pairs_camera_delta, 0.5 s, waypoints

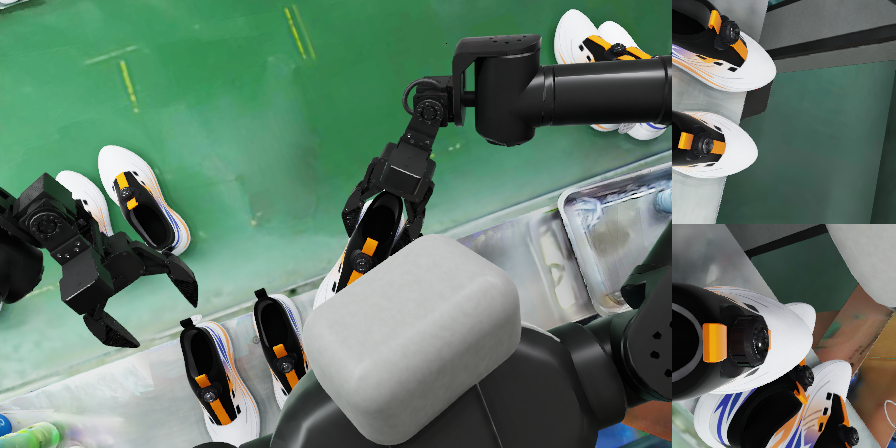R 56 30 880, -30 76 58, -91 -41 6, 62. L -242 153 817, 41 70 59, -82 56 -10, 92. Camera 1113, 0 -15 -99

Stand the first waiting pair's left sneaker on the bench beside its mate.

R: position x=-15 y=+90 z=+66 rotation rx=-0.5 ry=-4.8 rz=-33.7 grip=-40 | L: position x=+0 y=+0 z=+0 rotation rx=+0.0 ry=+0.0 rz=+0.0 grip=-1
